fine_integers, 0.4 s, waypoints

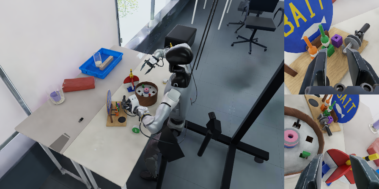R 269 -140 185, 36 78 -50, 86 -7 51, 35. L 283 131 103, 87 -34 -37, -42 -89 -17, 24. Camera -102 813 966, 26 -66 -70, -93 -38 1
26875,-13996,18471,-16003,-19546,-14026,3509,28323,13111,10307,24109,-6897,17014,2426

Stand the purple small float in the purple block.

26875,-13996,18471,-16002,-19546,-14018,3566,26658,9000,12444,23545,-12670,12914,2438
